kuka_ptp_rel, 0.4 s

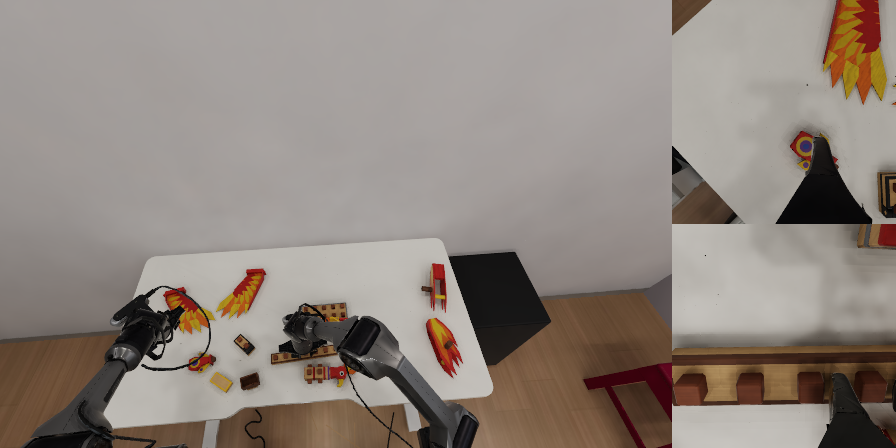R joints 50 139 -89 -3 42 48, 273 28 30, -1 0 -100, 8 -100 0, 28. L joints 2 78 -46 27 43 -63, 287 386 248, 31 31 -90, 73 -69 1, 43. Camera -61 -56 1073, 63 -4 -77, -8 -100 -1

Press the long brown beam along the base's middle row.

R: PTP_REL {A1 0.03, A2 0.00, A3 -0.20, A4 -0.04, A5 0.12, A6 0.10}
R: GRIP(0.0)
L: GRIP(43.6)
